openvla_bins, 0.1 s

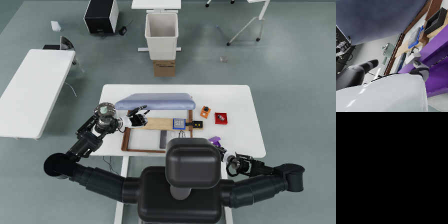R 275 205 1191, -82 -51 27, 24 13 96, 59, tips 9 145 168, 8 216 171, -6 152 121, -27 157 118, -48 161 114. L -118 -19 1017, 64 -76 15, 18 33 93, 60, tips 38 116 191, 41 188 195, 43 128 145, 61 132 143, 79 133 137. Camera 1241, -1 -50 -86

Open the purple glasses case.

125 121 129 128 128 128 254 128 128 128 128 128 128 128 128 128 128 128 128 128 128 128 128 128 128 128 128 128 247 128 128 128 128 128 128 128 128 128 128 128 128 128 128 128
